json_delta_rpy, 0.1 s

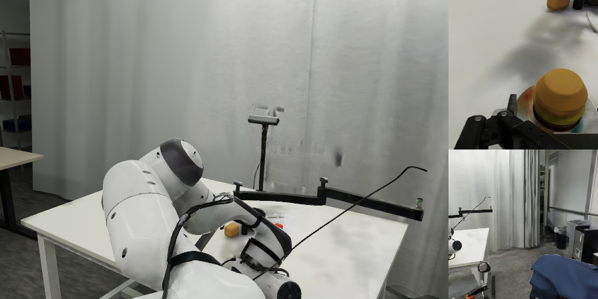R 690 -8 31, 81 40 -43, 44 -90 0, 88. Camera -395 -135 753, 95 18 -25, 18 -98 0

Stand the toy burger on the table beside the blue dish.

{"arm": {"position": {"x": 0.5, "y": -0.1, "z": 0.2}}}
